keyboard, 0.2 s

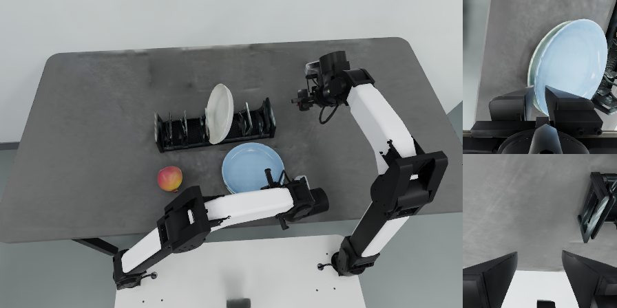R 244 684 543, -8 87 49, -99 0 -16, 50. L 106 802 288, -20 85 49, -30 -53 79, 15. Camera 859, 0 88 47, 100 0 0

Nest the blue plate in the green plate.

L> a1 r19 s1 q1 l2 z25
